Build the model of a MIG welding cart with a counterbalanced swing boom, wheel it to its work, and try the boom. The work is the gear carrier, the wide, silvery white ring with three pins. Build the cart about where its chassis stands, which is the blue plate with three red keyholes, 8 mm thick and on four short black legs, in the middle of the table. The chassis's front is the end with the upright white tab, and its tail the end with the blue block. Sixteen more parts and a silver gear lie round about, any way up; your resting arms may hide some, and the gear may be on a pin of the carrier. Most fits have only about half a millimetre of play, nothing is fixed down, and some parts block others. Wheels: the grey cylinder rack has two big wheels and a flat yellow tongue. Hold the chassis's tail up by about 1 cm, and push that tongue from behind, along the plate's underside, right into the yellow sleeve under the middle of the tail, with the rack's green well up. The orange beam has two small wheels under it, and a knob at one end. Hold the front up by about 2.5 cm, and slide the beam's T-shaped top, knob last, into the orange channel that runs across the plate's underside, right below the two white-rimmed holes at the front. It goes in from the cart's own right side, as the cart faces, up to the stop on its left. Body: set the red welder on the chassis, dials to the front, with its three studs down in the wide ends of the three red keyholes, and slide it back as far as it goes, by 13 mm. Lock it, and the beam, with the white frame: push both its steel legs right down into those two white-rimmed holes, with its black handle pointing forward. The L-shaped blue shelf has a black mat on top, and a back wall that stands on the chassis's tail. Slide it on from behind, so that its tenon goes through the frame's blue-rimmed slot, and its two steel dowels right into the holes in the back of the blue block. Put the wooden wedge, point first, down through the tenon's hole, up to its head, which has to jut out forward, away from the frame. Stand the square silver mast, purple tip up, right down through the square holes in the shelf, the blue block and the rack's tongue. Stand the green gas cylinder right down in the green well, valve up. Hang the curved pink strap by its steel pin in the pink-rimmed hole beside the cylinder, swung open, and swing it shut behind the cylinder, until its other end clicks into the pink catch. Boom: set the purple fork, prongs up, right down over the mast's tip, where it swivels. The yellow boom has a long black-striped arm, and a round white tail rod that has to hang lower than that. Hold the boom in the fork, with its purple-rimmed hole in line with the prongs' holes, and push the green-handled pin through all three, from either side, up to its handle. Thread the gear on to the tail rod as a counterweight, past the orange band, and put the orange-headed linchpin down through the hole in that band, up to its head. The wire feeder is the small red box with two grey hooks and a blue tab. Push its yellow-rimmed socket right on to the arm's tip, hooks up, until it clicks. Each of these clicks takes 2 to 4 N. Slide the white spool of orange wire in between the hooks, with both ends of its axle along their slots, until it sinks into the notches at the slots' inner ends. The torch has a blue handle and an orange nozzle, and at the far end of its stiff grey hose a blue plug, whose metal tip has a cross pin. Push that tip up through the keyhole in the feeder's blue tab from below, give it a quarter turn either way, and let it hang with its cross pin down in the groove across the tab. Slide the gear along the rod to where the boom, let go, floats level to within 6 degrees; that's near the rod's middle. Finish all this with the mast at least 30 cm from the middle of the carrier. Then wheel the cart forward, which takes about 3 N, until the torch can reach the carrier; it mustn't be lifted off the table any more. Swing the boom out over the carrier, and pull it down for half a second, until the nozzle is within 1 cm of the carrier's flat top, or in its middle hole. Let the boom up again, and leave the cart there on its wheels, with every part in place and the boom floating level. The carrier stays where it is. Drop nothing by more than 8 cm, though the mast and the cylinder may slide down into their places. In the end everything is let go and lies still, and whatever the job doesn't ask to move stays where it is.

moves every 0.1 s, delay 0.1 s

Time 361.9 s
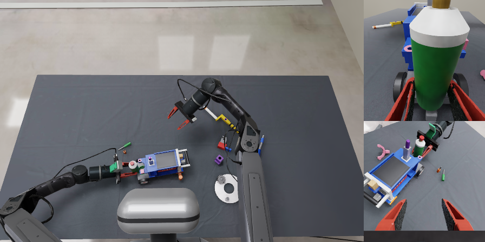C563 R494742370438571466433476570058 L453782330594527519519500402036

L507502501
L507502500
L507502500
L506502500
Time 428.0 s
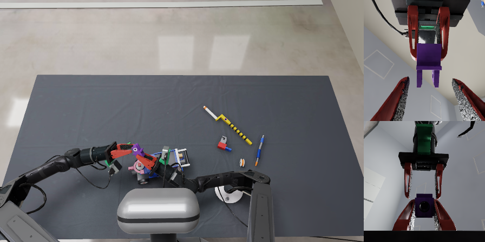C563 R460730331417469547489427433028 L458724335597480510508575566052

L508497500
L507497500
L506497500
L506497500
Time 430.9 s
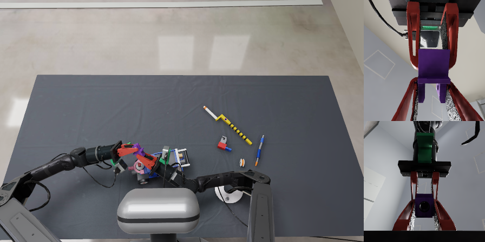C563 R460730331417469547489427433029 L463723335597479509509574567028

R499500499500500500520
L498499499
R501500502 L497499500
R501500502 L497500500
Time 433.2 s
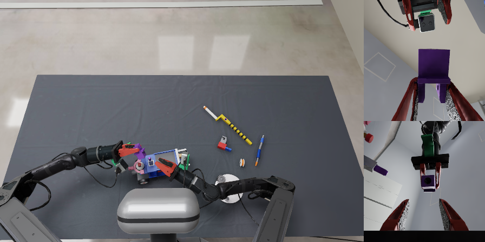C563 R479734325415485551483418446050 L464723335598480508509573568028

R514498502496501498500 L502500500503499502490
R514498502496502498500 L502501499504500503490
R515499501495502498500 L503502499506500504490
R517498501494502497500 L503501499507500504490
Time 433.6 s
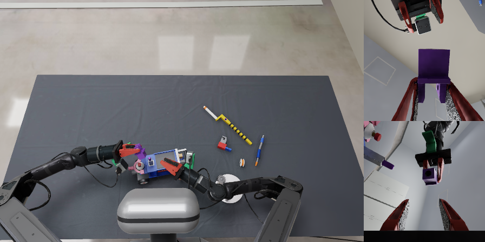C563 R485733325415492553479414453050 L464724335598484509505569572028

R518498501494502497500 L503501499506500503490
R518497501494501498500 L503501499506499504490
R514499502496501498500 L503501499505499503490
R515499502496502498500 L503500499506500503490
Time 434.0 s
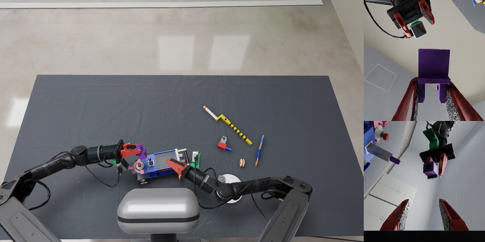C563 R491733326416499555475412460050 L465725335599488508501564577028

R515498500494502499500 L503502500506500504490
R517497501494502499500 L503501499506499504490
R518498502494502499500 L504501499506499504490
R518498501494502499500 L503501499507500504490
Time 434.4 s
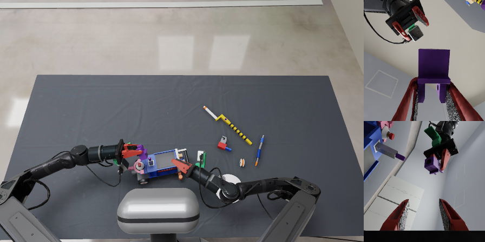C563 R496733326417505556473409468050 L466727334599493509497558581028

R515498501495502499500 L502501500506500503490
R514498501495502499500 L503501499506500503490
R515498501495502499500 L504502499506499504490
R517498501494503499500 L504501499506499504490
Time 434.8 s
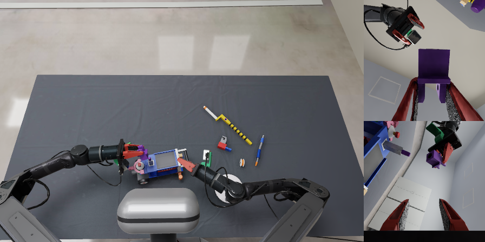C563 R501733326419510557471408475050 L467728334600496508495552585028

R517498500494503500500 L503501499507500504490
R517498500494503500500 L502501499507500504490
R514499501495502500500 L502501500505499503490
R514498501495502500500 L503500499505499503490
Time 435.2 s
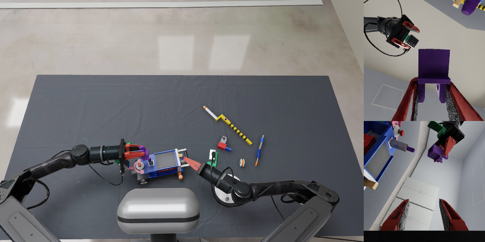C563 R507733326421516559470406485050 L468729334600501509491544589028

R515498500495502500500 L503501499506499504490
R517497500494503500500 L503501499507500504490
R518497501494503501500 L503501500507500504490
R517497501494503501500 L503502500506499504490
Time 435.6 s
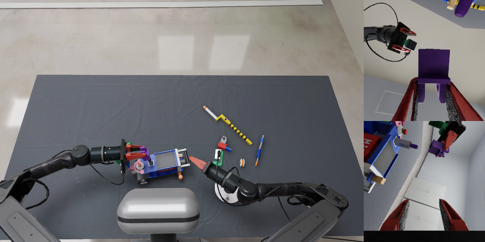C563 R513733327422521559470405494050 L469730334599506511488536593028

R514499501495503500500 L503500499505499503490
R513498500496503501500 L503500499505500503490
R514497500495503501500 L502501500506500504490
R517498500494503501500 L503501500506499504490
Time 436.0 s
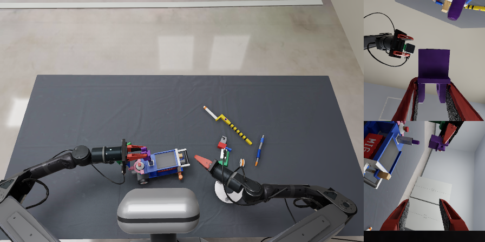C563 R517732327424524560470405501050 L470731333599510512486529595028

R518497501494503502500 L504501499506499504490
R518498501494503502500 L503501499506499504490
R514498501496503501500 L502500500505500503490
R514499502496504501500 L502500500505500503490
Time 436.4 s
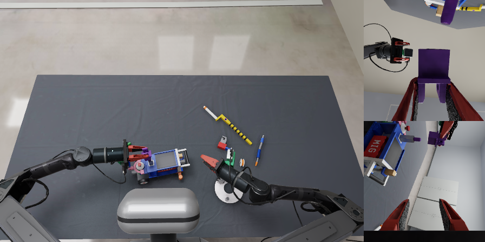C563 R524732327425528560473404511050 L471732333598515514483520596028

R515499501495504502500 L503501500506499503490
R517498501494504502500 L504501499507499504490
R518498501494504502500 L503501499506500504490
R517498502495504502500 L503500499507500503490
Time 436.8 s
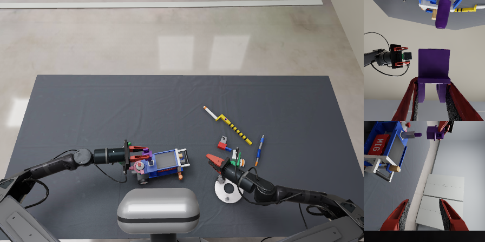C563 R529732327427531561476405520050 L472734333597519516482512598028

R513498502497503501500 L503500500505499502490
R512499502497503502500 L502500499503500502490
R513499502496503502500 L502500500503500502490
R514500503496503502500 L502499500503500501490
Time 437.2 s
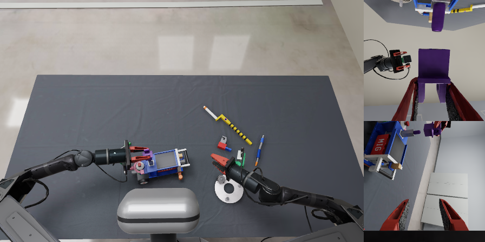C563 R533731326428533561479406526050 L472735333596522517481506598028

R513499504497503502500 L502498500503500501490
R512499503497503501500 L502499500503500501490
R511499502497503501500 L503499500503500501490
R509498502498503501500 L503499500
